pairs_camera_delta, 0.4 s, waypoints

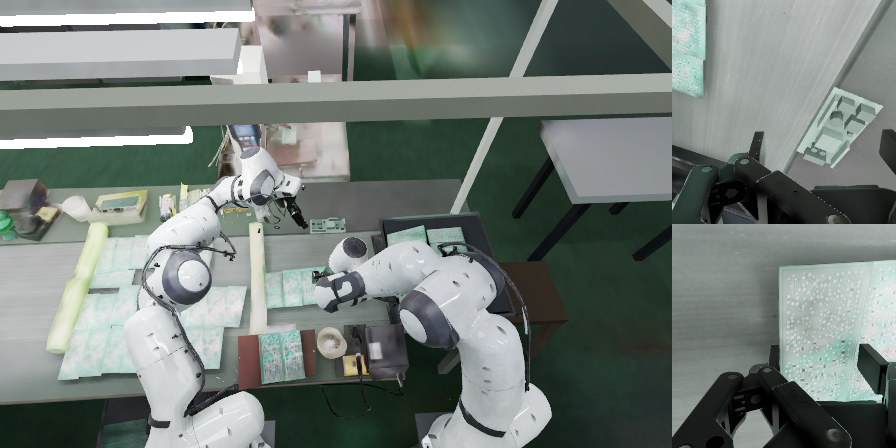R -31 209 1340, -25 42 87, -97 -4 -25, 63. L -122 -16 1382, 39 58 71, -36 -62 70, 88. Camera 1250, 0 -57 -82

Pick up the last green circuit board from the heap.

R: position x=+7 y=-15 z=-19 rotation rx=+0.3 ry=+0.8 rz=-0.7 grip=-1 | L: position x=+27 y=-13 z=+48 rotation rx=+8.6 ry=+3.0 rz=+15.1
